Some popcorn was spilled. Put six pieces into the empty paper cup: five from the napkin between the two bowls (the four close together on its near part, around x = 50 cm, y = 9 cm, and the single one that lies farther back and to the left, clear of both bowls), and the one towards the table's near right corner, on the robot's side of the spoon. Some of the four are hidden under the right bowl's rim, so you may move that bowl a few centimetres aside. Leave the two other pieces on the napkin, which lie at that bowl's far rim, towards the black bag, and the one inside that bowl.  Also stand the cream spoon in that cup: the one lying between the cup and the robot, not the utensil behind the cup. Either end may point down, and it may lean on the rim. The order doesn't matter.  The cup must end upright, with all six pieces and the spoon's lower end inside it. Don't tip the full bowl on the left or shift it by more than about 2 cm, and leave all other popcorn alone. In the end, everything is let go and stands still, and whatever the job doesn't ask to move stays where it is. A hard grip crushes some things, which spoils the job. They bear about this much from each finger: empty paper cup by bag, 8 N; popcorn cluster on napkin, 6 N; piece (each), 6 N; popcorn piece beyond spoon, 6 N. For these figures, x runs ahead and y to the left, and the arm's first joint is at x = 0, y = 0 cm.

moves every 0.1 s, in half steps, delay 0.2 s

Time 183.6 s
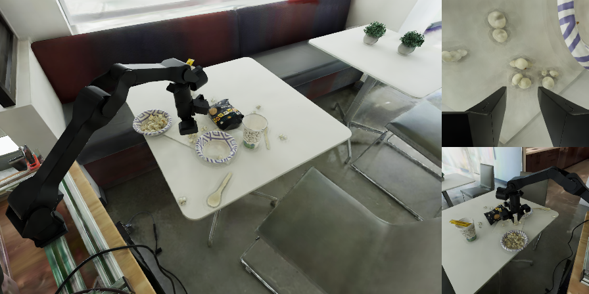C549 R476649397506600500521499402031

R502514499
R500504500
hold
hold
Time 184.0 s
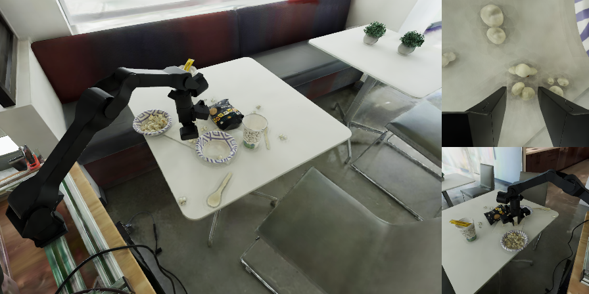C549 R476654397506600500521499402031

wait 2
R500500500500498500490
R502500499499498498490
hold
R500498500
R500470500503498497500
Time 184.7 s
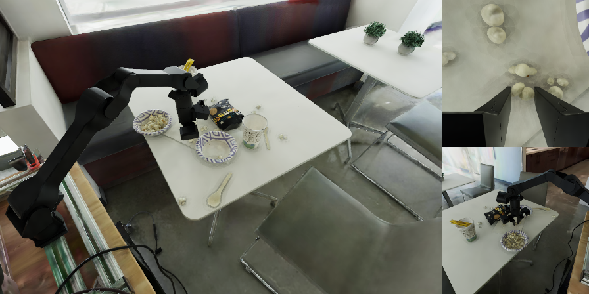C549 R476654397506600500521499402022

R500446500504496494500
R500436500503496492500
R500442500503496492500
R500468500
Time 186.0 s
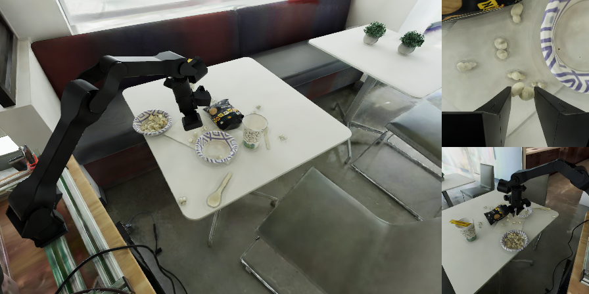C549 R483638396519598507528502404022

R622436478519476454500
R624444477518478457500
R626452478516478458500
R624472479511482466500
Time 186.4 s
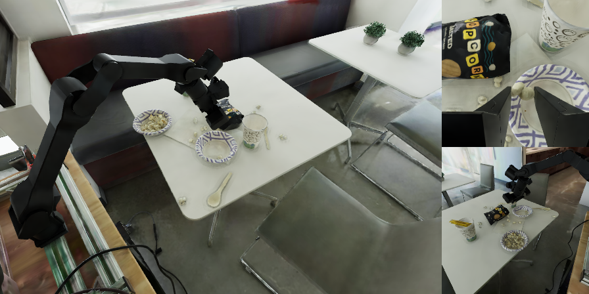C549 R506625392545586525544503410022

R622492478508486474500
R593516493507492486500
R568532509504496494500
R542534520
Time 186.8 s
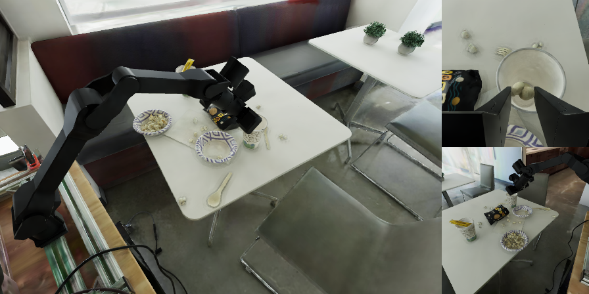C549 R531621387558572537554500416022

R531532521
R516518510
R504506505
hold
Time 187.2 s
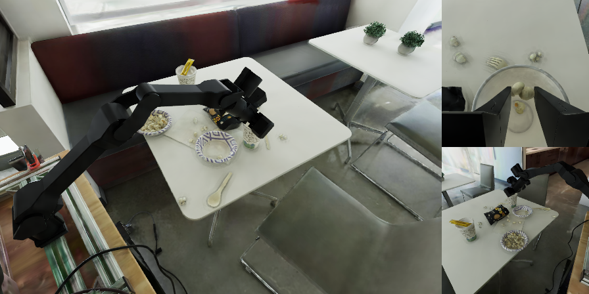C549 R539627391559571539555500416022

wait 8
R492492493500500500506
R484480490500500500506
R466466483498496501500
R451454478496492502500
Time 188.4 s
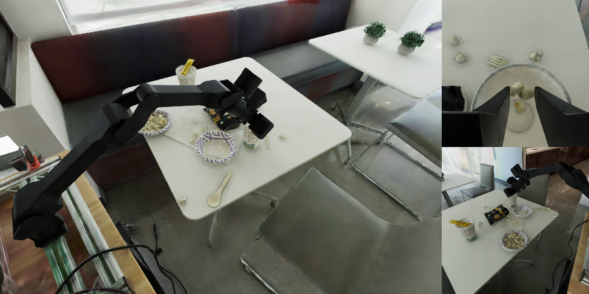C549 R538627390559571538555500416026

R421470494484470507500
R402492511471450513500
R385516521462434517500
R379526524461430520500
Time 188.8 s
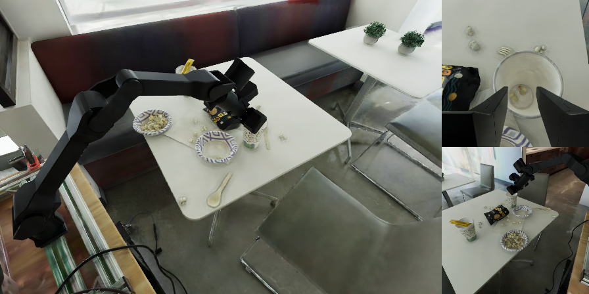C549 R527620388551576541565496424028

R378544522461430520500
R376560521460430518500
R383568518462434517500
R388562520464436518500
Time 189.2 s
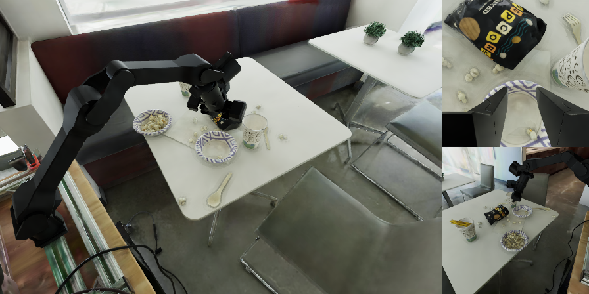C549 R503626395521591536594492466028

R418546513473452514500
R442532508480466509500
R475516503490484502500
R494504501496494502500
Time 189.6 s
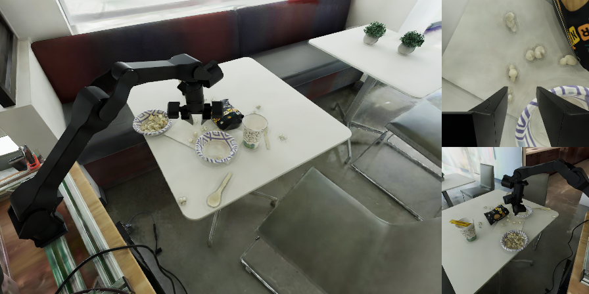C549 R483638399499598519600500506028

hold
hold
hold
hold
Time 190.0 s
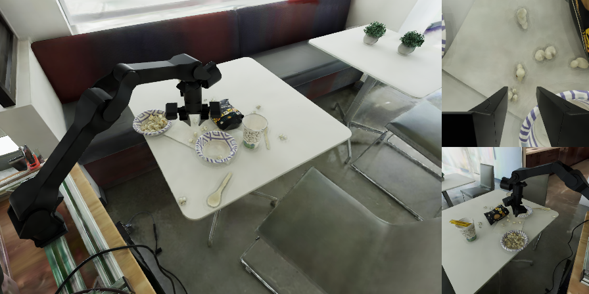C549 R481639399497599516599501510028

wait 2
R498528505500502500491
R500552509500502500491
R500562509
R500556509
R501540506
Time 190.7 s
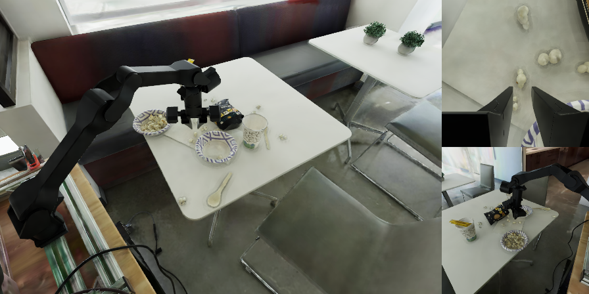C549 R481646401497599516599501510019

R502530504
R501514502
hold
hold
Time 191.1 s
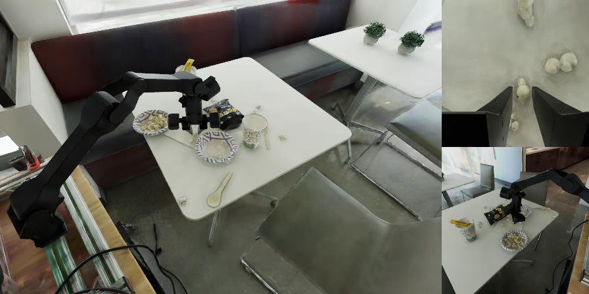C549 R481653402497599516600502510019

hold
R502498499500500500491
R502500499500500500491
hold
hold
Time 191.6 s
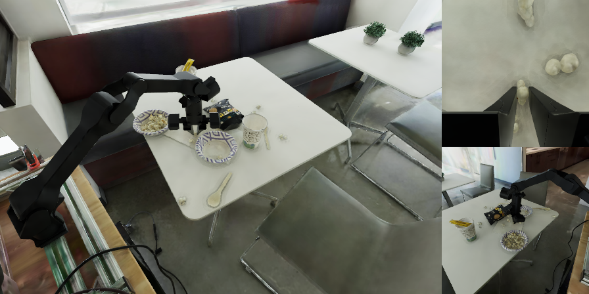C549 R481653402497599516600501510011

R500472500504506498500
R500446500505512498500
R503436501507512497500
R503440501507512497500
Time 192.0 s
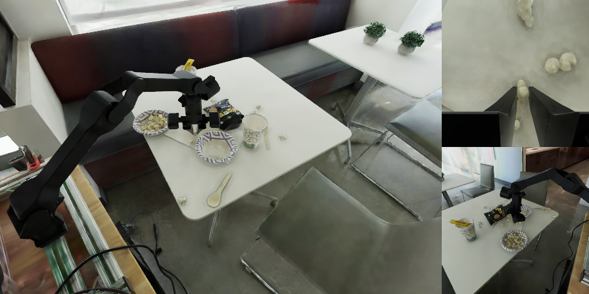C549 R481650402498598517600501507011

R500466500504506498500
R498486501
hold
hold
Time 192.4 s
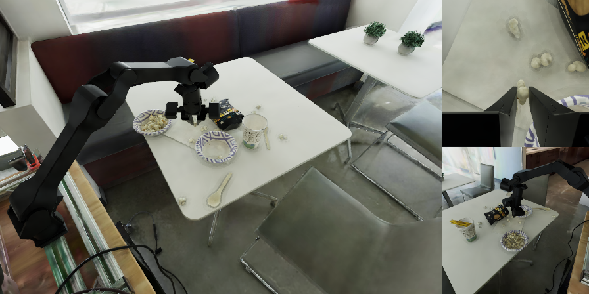C549 R482641402501598521600499500011

hold
R520488495507514497500
R542476490516530493500
R574454484528550485500
R594440480536564482500
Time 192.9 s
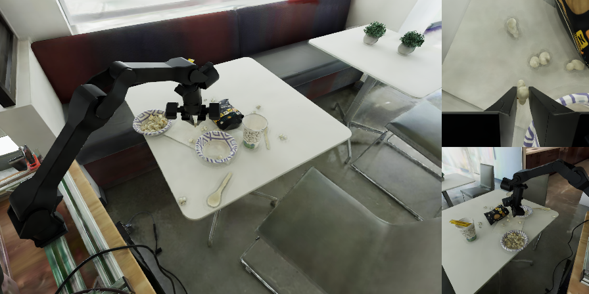C549 R484639401504597523600497495011

R602436478539570480500
R605436475540570482500
R611442474538568483500
R620448470536566484500
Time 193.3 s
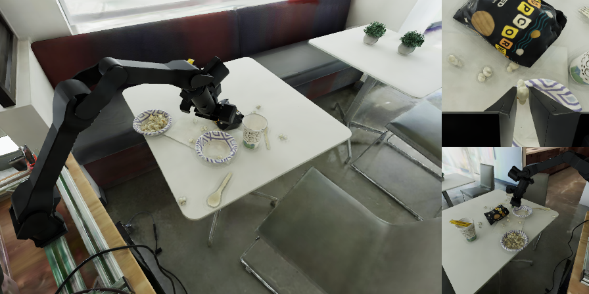C549 R502628396529588539587492452011

R620472470528552485500
R617492471521538488500
R590516490510520493500
R564528506505510498500
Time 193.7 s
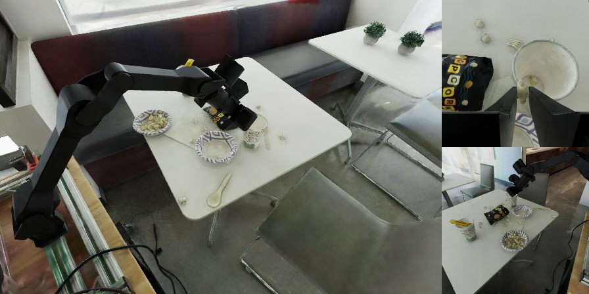C549 R525620389554574539560498420011

R541532519
R531530521
R517516512
R506504504
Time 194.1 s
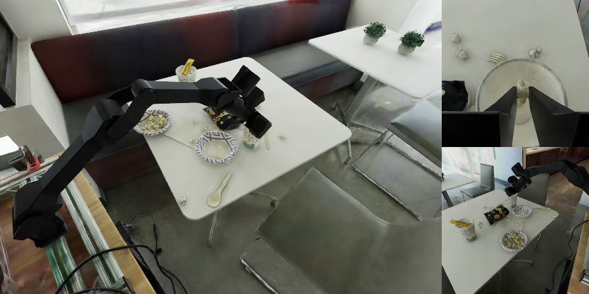C549 R537627390558572538555500416011

hold
hold
hold
hold
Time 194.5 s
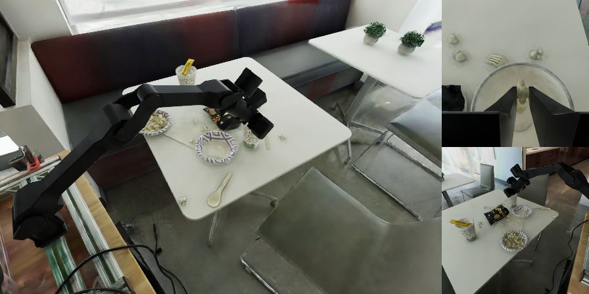C549 R539628390558572538555500416011

R490490493500500500510
R483478488500500500510
R463466486500494500505
R447454484498490501500
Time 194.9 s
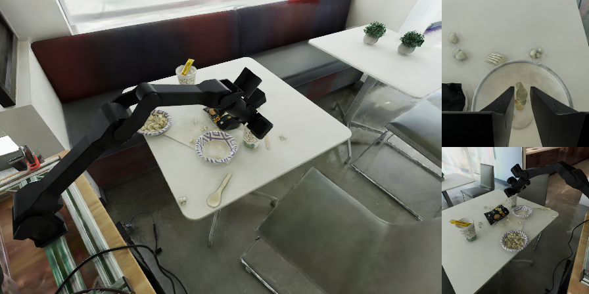C549 R537627390558572538555500416019

R420470512491468504500
R402488540485448507500
R382516560482432508500
R377534562480428509500
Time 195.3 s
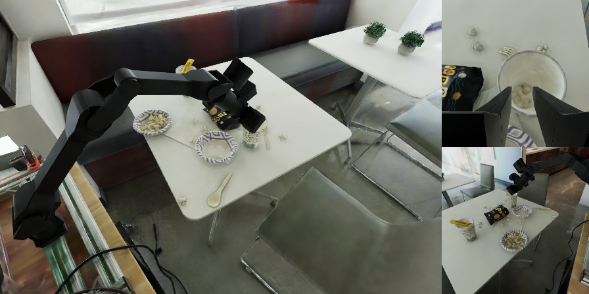C549 R526620390551574543565498424021

R376550560480428509500
R380556559482430508500
R383562557482432508500
R389560555482434508500
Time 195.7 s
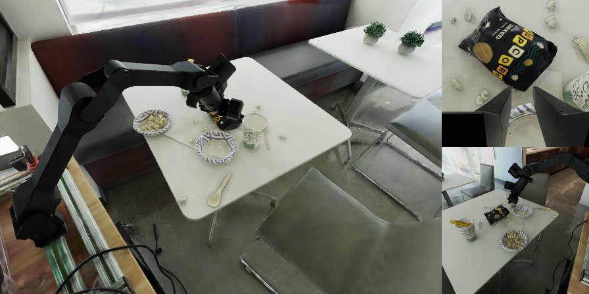C549 R502627403523583551594496465021

R415546541486450508500
R441532529492464506500
R476514511496484502500
R492504506
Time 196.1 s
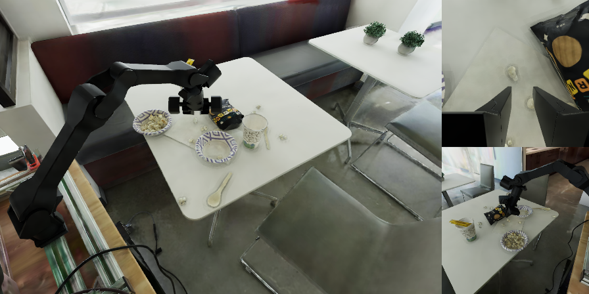C549 R482638414497589546600501505021

hold
hold
hold
R501524513
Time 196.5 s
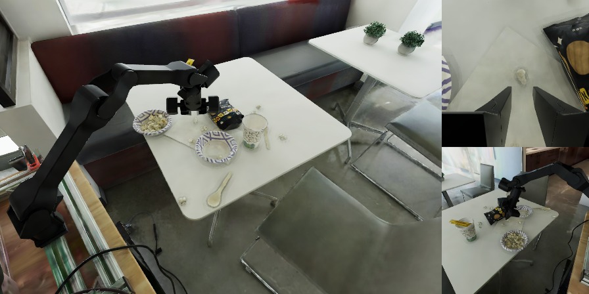C549 R479639415495589545599501510021

R500546524
R498554529
R499550527
R500536520
R500526515
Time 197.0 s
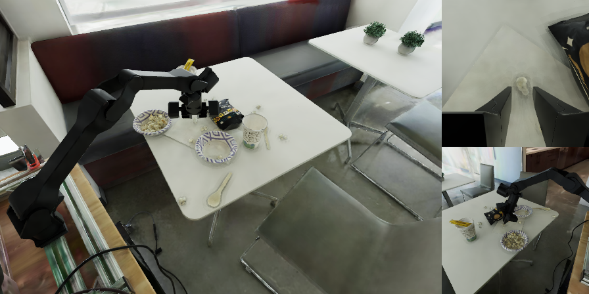C549 R479647419495589545600501510021

R501510508
R502504504
hold
hold
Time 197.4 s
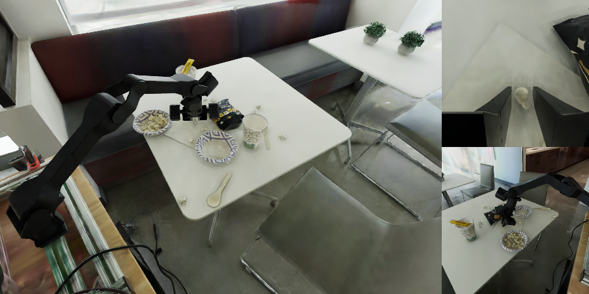C549 R479652421495589545600501510021

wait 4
R497500499500500500490
R497498499500500500490
hold
hold
R498472501500506500500
